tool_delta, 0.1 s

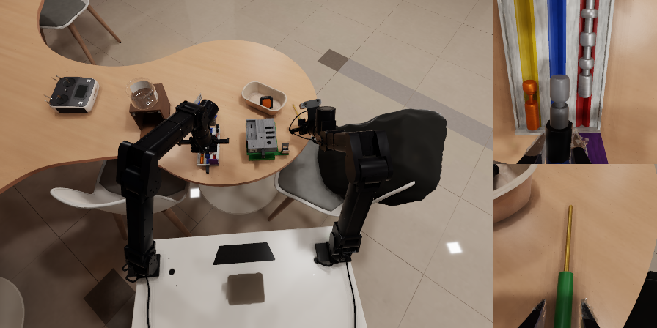R 223 882 656, -20 61 76, 97 0 25, 24. L -154 866 506, 2 100 6, 100 -2 0, 17. Camera 927, -1 88 47, 100 1 0

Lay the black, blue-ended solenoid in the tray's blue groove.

R505500499500502500501 L500497505501500499494
